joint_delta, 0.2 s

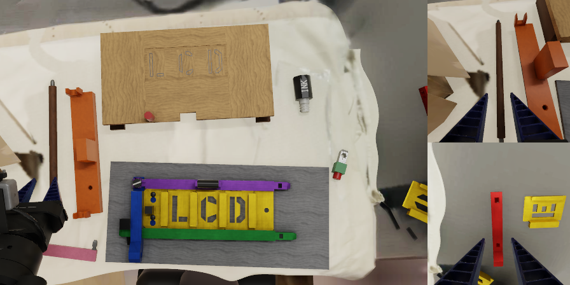R joints -61 -72 72 -65 -94 60 -98, 419 -461 70, 14 -1 -99, 26 -97 4, 44. L joints 9 64 -42 -127 -20 52 6, 298 299 27, 71 4 -70, 5 -100 0, 37. Camera 304 1 749, 10 -3 -100, 0 -100 3

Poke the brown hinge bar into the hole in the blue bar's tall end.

R500500500500500500500499 L488488496522503492503499
